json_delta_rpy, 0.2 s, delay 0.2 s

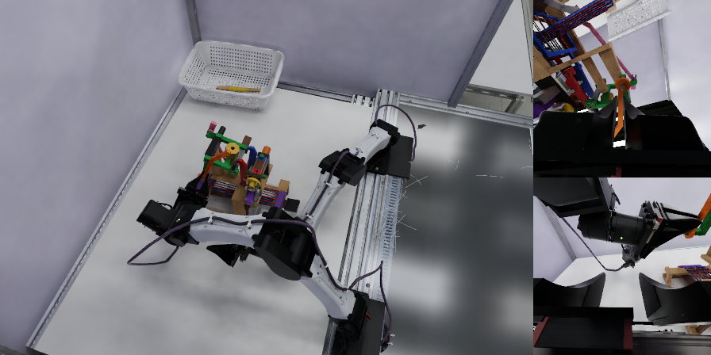R 382 220 152, 97 0 23, 3 -99 -13, 60. L 464 89 203, 11 -94 -31, 93 -1 37, 8. Camera 126 621 1074, 16 -55 -82, -96 -28 -1

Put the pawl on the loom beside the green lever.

{"left": {"position": {"x": -0.6, "y": -1.5, "z": 0.6}, "grip": 0.00}}
